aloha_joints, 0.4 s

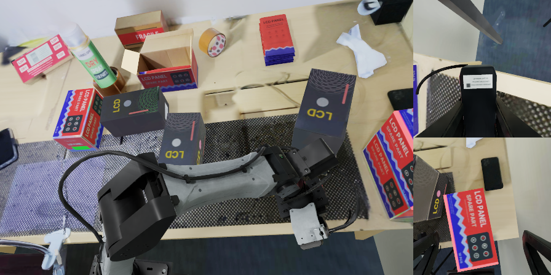R joints -14 78 98 -83 -5 -12, 279 -363 307, 45 -1 -89, -2 -100 1, 98. L joints -62 121 86 -36 23 102, 166 -129 44, -20 -45 -87, -27 88 -39, 32. Camera 11 -10 705, 47 20 -86, 9 -98 -18
[-1.075, 2.108, 1.499, -0.630, 0.398, 1.777, 0.33, -0.243, 1.364, 1.703, -1.450, -0.096, -0.206, 1.00]

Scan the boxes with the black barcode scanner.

[-0.995, 1.958, 1.404, -0.737, 0.340, 1.638, 0.00, -0.243, 1.364, 1.703, -1.450, -0.096, -0.206, 1.00]
